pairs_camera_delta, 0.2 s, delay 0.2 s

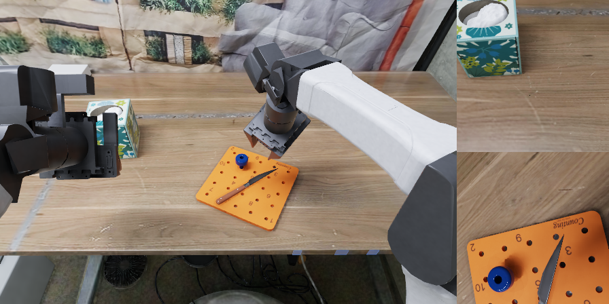R 73 -4 636, 7 27 96, 76 61 -22, 42. L -234 28 521, -1 -8 100, 100 -2 1, 72. Camera 611, -1 -69 -72

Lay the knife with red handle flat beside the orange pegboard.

R: position x=-43 y=+45 z=+40 rotation rx=-4.4 ry=+12.5 rz=+9.1 grip=+1
